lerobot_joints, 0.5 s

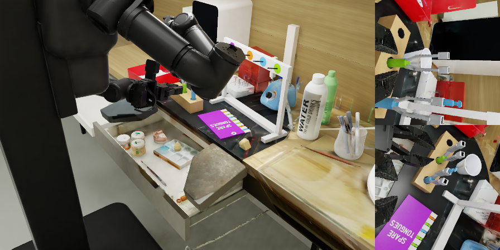R joints -42 -54 57 -143 -121 40 -79, 320 -72 194, 46 24 -85, 44 -90 -1, 26. L joints 7 13 -54 -102 12 -2 75, 377 66 92, 91 34 -25, 35 -94 0, 28. Camera -380 -1075 737, 49 70 -52, 81 -58 -1
{"right_j1.pos": -41.7, "right_j2.pos": -53.7, "right_j3.pos": 57.0, "right_j4.pos": -142.6, "right_j5.pos": -121.4, "right_j6.pos": 40.1, "right_j7.pos": -79.5, "right_grip.pos": 28, "left_j1.pos": 7.0, "left_j2.pos": 13.2, "left_j3.pos": -54.1, "left_j4.pos": -102.2, "left_j5.pos": 11.9, "left_j6.pos": -1.6, "left_j7.pos": 75.3, "left_grip.pos": 30}

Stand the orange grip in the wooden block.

{"right_j1.pos": -32.9, "right_j2.pos": -60.2, "right_j3.pos": 63.2, "right_j4.pos": -147.5, "right_j5.pos": -107.7, "right_j6.pos": 31.5, "right_j7.pos": -79.0, "right_grip.pos": 28, "left_j1.pos": 7.0, "left_j2.pos": 13.2, "left_j3.pos": -54.1, "left_j4.pos": -102.2, "left_j5.pos": 11.9, "left_j6.pos": -1.5, "left_j7.pos": 75.3, "left_grip.pos": 30}
